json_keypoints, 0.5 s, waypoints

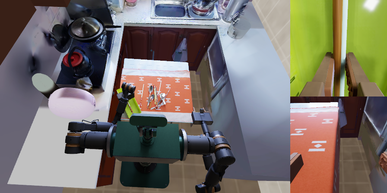R 358 -424 88, 94 1 -34, 1 -100 -2, 72. L 438 188 20, 4 1 -100, 46 -89 0, 9. Camera -177 9 1243, 48 1 -88, 4 -100 1
{"right": {"points": [245.1, -425.6, 128.6, 357.5, -378.0, 88.6, 358.2, -470.0, 86.7]}, "left": {"points": [433.9, 186.2, 139.5, 445.0, 175.1, 19.7, 431.6, 200.7, 19.5]}}

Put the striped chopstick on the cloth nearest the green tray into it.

{"right": {"points": [243.9, -426.9, 125.4, 356.4, -379.4, 85.4, 357.0, -471.4, 83.7]}, "left": {"points": [434.5, 186.5, 139.5, 447.3, 170.3, 19.6, 429.3, 205.6, 19.5]}}
